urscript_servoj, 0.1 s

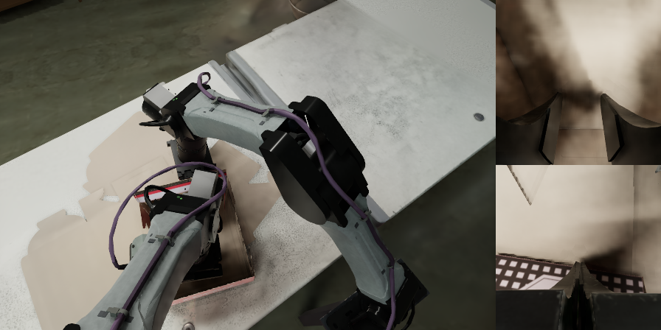R joints 18 132 105 -56 -6 33, 405 -56 24, 7 14 -99, -25 -96 -15, 0. L joints -42 113 74 -56 -10 -110, 249 -3 20, 5 18 -98, 93 -38 -2, 43. Camera 99 -1 685, 39 -25 -89, -54 -84 0
servoj([0.3190, 2.3101, 1.8276, -0.9827, -0.1121, 0.5815]) # right
rq_move(255) # right
servoj([-0.7355, 1.9704, 1.2912, -0.9808, -0.1689, -1.9283]) # left
rq_move(128) # left

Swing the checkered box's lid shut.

servoj([0.3349, 2.2618, 1.8333, -0.9985, -0.1050, 0.5964]) # right
servoj([-0.7279, 1.9797, 1.2789, -0.9661, -0.1604, -1.9232]) # left
